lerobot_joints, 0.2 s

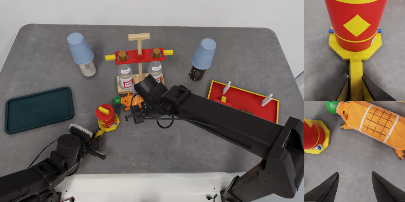R joints 48 97 73 -40 0 26, 274 -5 114, 25 31 -92, 39 -90 -20, 43. L joints -32 63 1 22 -4 -1, 219 176 17, 67 -34 -66, -46 -89 -1, 16. Camera -2 -12 747, 46 -3 -89, -1 -100 3
{"right_j1.pos": 47.6, "right_j2.pos": 96.7, "right_j3.pos": 72.7, "right_j4.pos": -40.5, "right_j5.pos": -0.2, "right_j6.pos": 26.1, "right_grip.pos": 47, "left_j1.pos": -31.5, "left_j2.pos": 62.7, "left_j3.pos": 1.3, "left_j4.pos": 22.1, "left_j5.pos": -4.2, "left_j6.pos": -0.9, "left_grip.pos": 17}

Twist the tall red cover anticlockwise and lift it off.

{"right_j1.pos": 51.2, "right_j2.pos": 99.5, "right_j3.pos": 75.9, "right_j4.pos": -33.8, "right_j5.pos": -1.2, "right_j6.pos": 6.9, "right_grip.pos": 46, "left_j1.pos": -31.4, "left_j2.pos": 62.8, "left_j3.pos": 1.6, "left_j4.pos": 21.2, "left_j5.pos": -3.9, "left_j6.pos": -0.9, "left_grip.pos": 0}
